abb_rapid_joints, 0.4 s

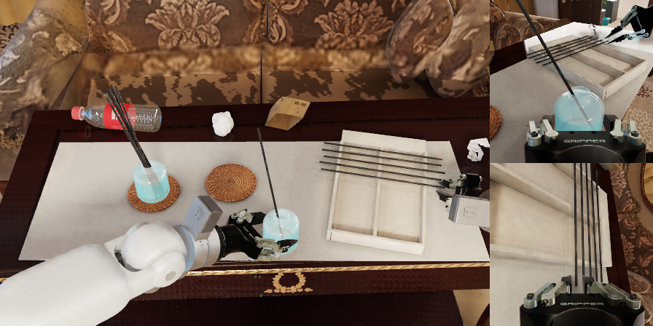R joints 18 29 -62 77 13 -13 -24, 740 -370 41, 78 14 -61, 62 -15 77, 15. L joints -16 -52 64 -88 -79 17 3, 643 -51 36, 51 -70 -49, -81 -59 0, 68. Camera 8 -3 886, 69 2 -72, 1 -100 -2
T_ROB_R: MoveAbsJ [17.8,29.3,-61.7,77.0,12.7,-12.8,-23.7], vmax, fine, tool0;
T_ROB_R: g_MoveTo 15.5;
T_ROB_L: MoveAbsJ [-16.1,-52.0,64.1,-88.0,-79.3,17.4,2.7], vmax, fine, tool0;
T_ROB_L: g_MoveTo 67.8;

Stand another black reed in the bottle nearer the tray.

T_ROB_R: MoveAbsJ [17.5,30.5,-61.8,75.6,12.7,-12.5,-23.4], vmax, fine, tool0;
T_ROB_R: g_MoveTo 0.0;
T_ROB_L: MoveAbsJ [-16.0,-52.0,64.3,-88.0,-79.2,17.5,2.6], vmax, fine, tool0;
T_ROB_L: g_MoveTo 57.9;
